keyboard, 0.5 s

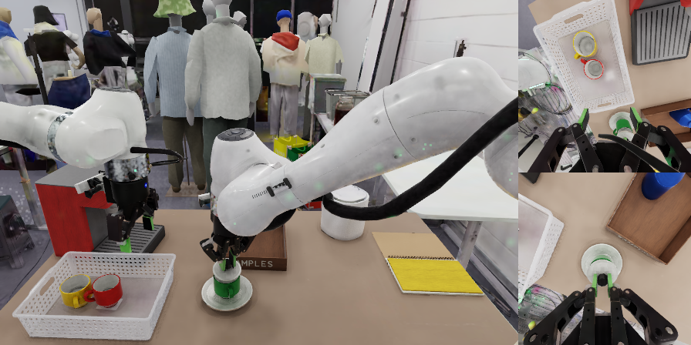R -69 518 638, -8 99 15, 87 0 49, 21. L -271 453 632, -1 100 0, 26 0 97, 80. Camera 624, 1 40 92, 100 -1 0

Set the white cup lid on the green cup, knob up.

R> d2 f8 s4 j1 x17 L> x1
